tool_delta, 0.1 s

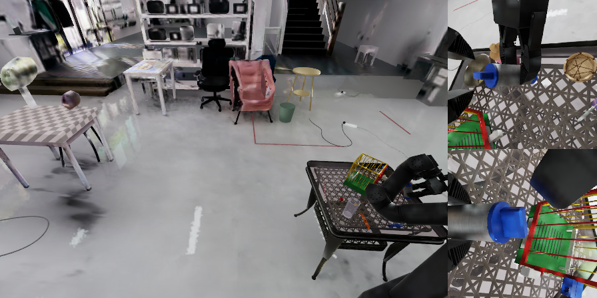R 1139 967 872, -67 69 27, 42 6 90, 41. L 1089 851 870, 36 82 44, -92 39 1, 38. Camera 1055, 0 59 81, 100 0 0

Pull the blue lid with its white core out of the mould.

R500500500500500500459 L499500509501500501499
